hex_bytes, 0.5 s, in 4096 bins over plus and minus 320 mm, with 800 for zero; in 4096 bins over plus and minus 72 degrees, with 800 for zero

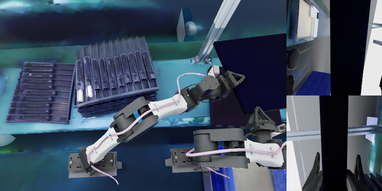R 431 686 197, 7 12 99, -1 99 -11, 19. L 382 706 319, 94 12 31, 8 -99 14, 90. Camera 1065, 0 93 36, 100 0 0

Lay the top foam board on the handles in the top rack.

7FE8028067FF803806FFF801805800800800800000
